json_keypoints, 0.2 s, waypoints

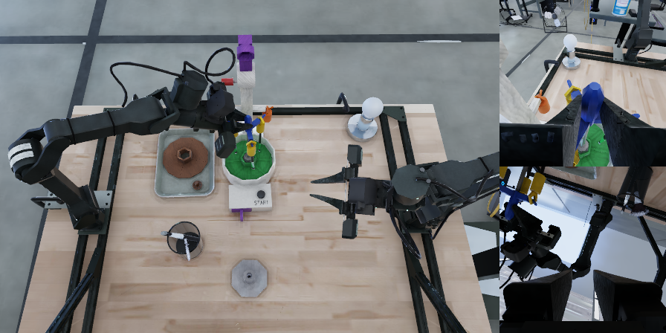R -20 -130 314, 19 95 -27, -94 9 -34, 23. L 180 17 258, 16 -87 -46, -98 -18 0, 18. Camera -294 4 1020, 42 1 -91, 0 -100 -1
{"right": {"points": [-42.5, -243.8, 345.5, 0.5, -132.4, 321.0, -39.9, -128.4, 306.3]}, "left": {"points": [160.8, 121.6, 312.8, 161.3, 13.3, 257.6, 198.5, 20.1, 257.7]}}

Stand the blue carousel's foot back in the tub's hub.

{"right": {"points": [-42.5, -243.8, 345.5, 0.7, -132.4, 321.0, -40.1, -128.4, 306.2]}, "left": {"points": [160.4, 121.2, 308.3, 170.1, 14.8, 252.7, 189.7, 18.4, 252.8]}}
